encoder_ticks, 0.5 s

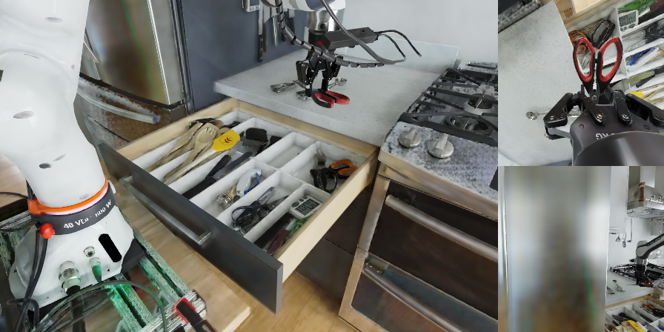R joints -24 25 21 -102 -9 126 -73, 653 -57 78, 1 2 -100, -95 31 0, 51. Camera -57 -524 409, 55 60 -58, 72 -69 -2
1775,2328,2287,893,1949,3484,1221,51

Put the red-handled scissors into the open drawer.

1744,2203,2327,672,1980,3596,1092,11
